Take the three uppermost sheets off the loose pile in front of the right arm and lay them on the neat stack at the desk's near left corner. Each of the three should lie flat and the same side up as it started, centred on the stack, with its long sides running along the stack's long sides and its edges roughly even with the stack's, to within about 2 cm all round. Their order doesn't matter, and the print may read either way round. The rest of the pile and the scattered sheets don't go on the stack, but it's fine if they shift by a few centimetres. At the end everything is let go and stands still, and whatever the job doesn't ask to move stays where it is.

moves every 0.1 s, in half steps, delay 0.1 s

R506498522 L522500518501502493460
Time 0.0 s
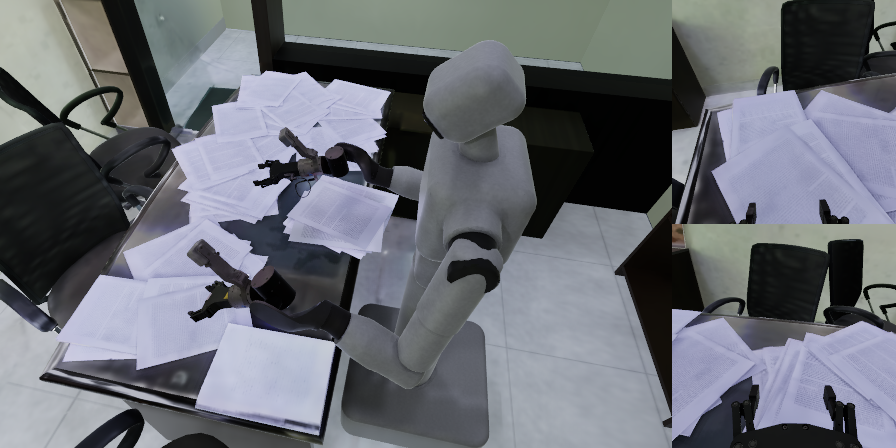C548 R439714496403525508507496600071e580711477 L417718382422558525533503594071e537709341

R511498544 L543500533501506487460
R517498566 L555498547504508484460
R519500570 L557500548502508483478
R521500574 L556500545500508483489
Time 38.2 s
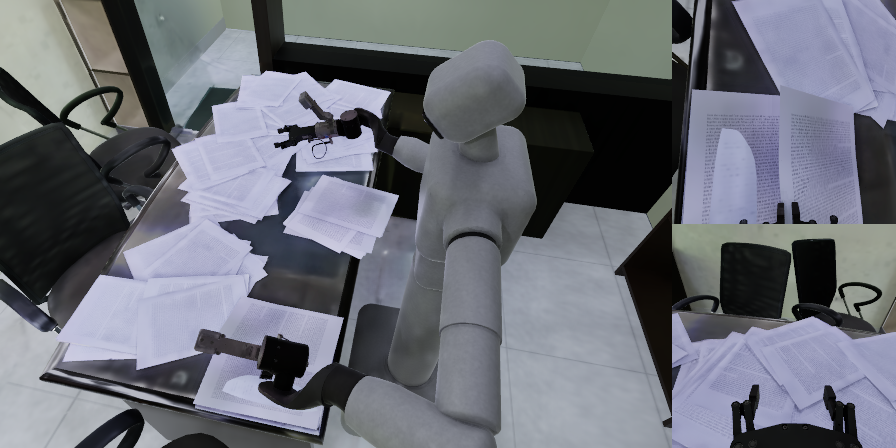C548 R451712541403525508507496600071e584705497 L459732347473589537518467593008e539643284

L480508428482500505493
L482512428477500503493
L484520438477498503493
L489524451482498505493
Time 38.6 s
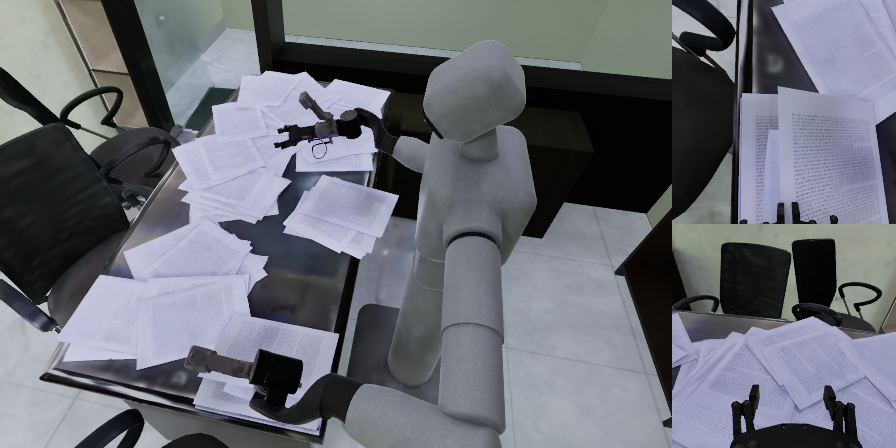C548 R451712541403525508507496600071e584705497 L455734333470593523519482597008e540643284

L495524465486500503493
L498526476490500502493
L498526484494500500493
L500526489496500499493
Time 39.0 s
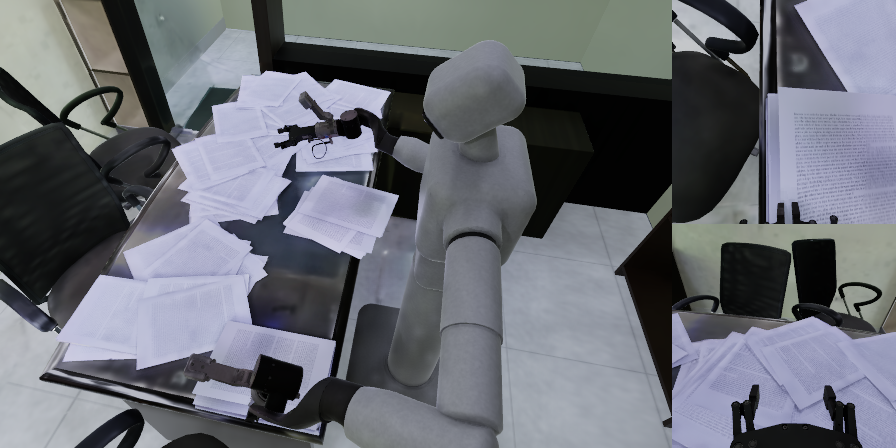C548 R451712541403525508507496600071e584705497 L454739328468593516519490598008e539643284

L498520490496500502493
L498514493
L501514496
L500516497
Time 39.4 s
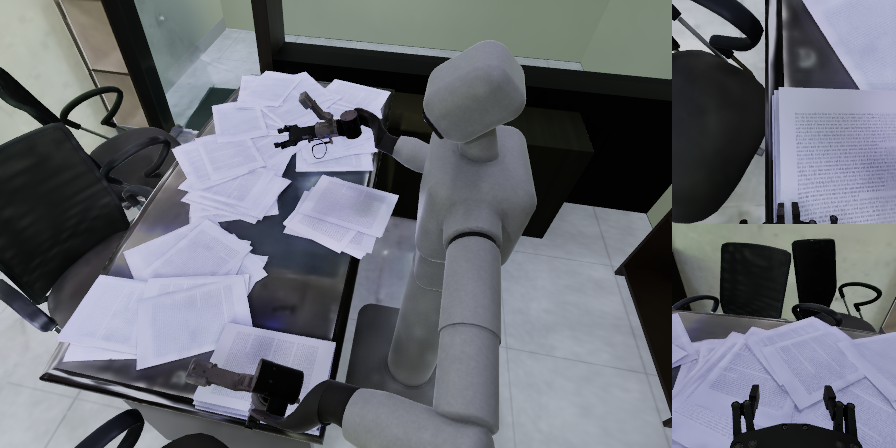C548 R451712541403525508507496600071e584705497 L454742326467593514519492598008e538644285

L503518497499500499493
L503516497
L501512499
L500506500
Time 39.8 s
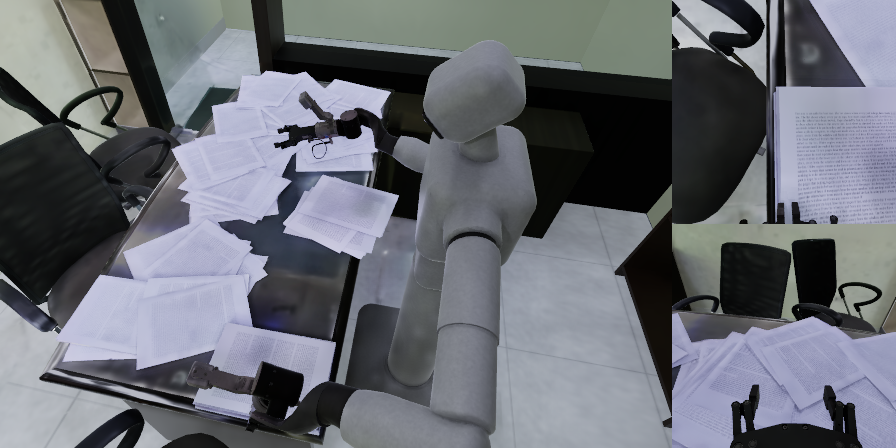C548 R451712541403525508507496600071e584705497 L454745326468594514519492598008e537645285

hold
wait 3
L500500500500500500514
L500498500500500500510
L500478497500500500508
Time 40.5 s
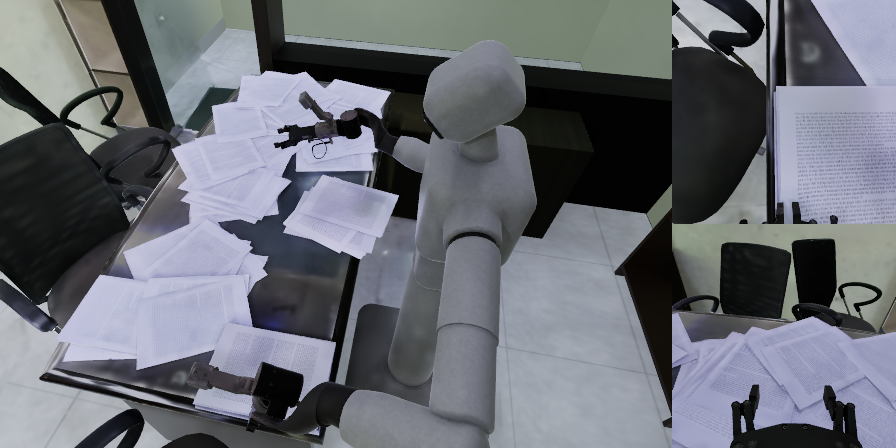C548 R451712541403525508507496600071e584705497 L454745326468594514519492598017e537644285

L500458497
L494442495
L494440492
L493440487
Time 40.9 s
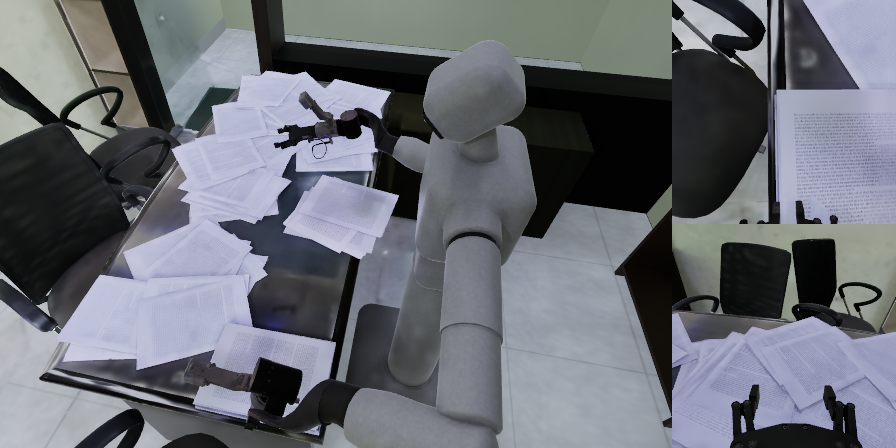C548 R451712541403525508507496600071e584705497 L454736325469594514519492598017e540643284

L492440485
L491446483
L492452482
L495472490
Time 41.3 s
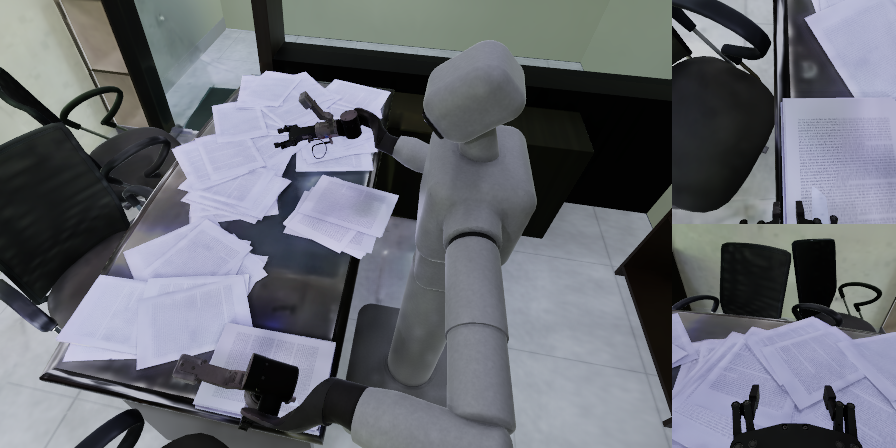C548 R451712541403525508507496600071e584705497 L453726322469594514519492598017e543641283

L496488496
hold
hold
hold
